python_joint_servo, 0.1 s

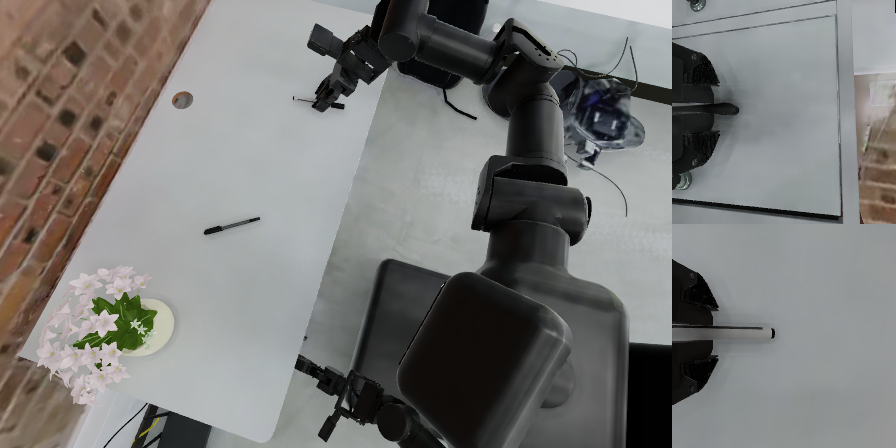R joints 10 -74 -25 -99 -70 67 7, 457 -548 15, 56 4 -83, 8 -100 0, 14. L joints 32 14 -20 -99 96 -14 -22, 339 138 -182, 97 -17 -17, 17 -3 99, 9. Camera 237 10 778, 8 -28 -96, -96 -29 0
right.servo_j([0.182, -1.294, -0.443, -1.720, -1.225, 1.165, 0.130])
right.gripper.move(0.014)
left.servo_j([0.567, 0.241, -0.356, -1.735, 1.669, -0.243, -0.389])
left.gripper.move(0.009)

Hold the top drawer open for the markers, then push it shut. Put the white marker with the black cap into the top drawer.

right.servo_j([0.176, -1.308, -0.463, -1.721, -1.246, 1.192, 0.129])
right.gripper.move(0.000)
left.servo_j([0.594, 0.243, -0.358, -1.744, 1.664, -0.249, -0.406])
left.gripper.move(0.000)
